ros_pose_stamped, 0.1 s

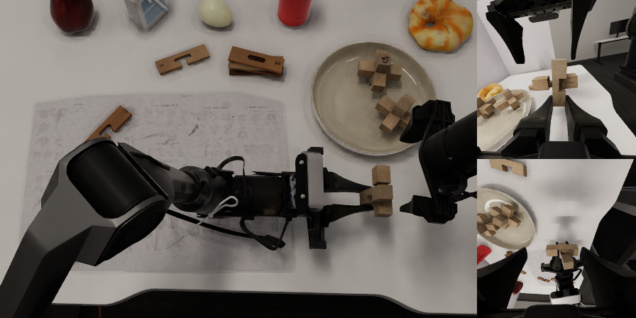R 269 -202 154, 8 21 -98, -100 5 -8, 91. L 254 -152 81, 7 -99 -16, -99 -4 -17, 19. Camera -1 26 859, 37 0 -93, 4 -100 1
right_pose: {position: {x: 0.2692, y: -0.2018, z: 0.1539}, orientation: {x: -0.688, y: 0.717, z: 0.045, w: 0.102}}
right_gripper: {position: 0.0908}
left_pose: {position: {x: 0.2537, y: -0.1521, z: 0.0807}, orientation: {x: 0.510, y: -0.564, z: 0.511, w: 0.401}}
left_gripper: {position: 0.0187}

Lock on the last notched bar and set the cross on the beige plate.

right_pose: {position: {x: 0.2599, y: -0.1912, z: 0.1569}, orientation: {x: -0.699, y: 0.708, z: 0.043, w: 0.087}}
right_gripper: {position: 0.0914}
left_pose: {position: {x: 0.2540, y: -0.1518, z: 0.0806}, orientation: {x: 0.511, y: -0.564, z: 0.511, w: 0.400}}
left_gripper: {position: 0.0058}
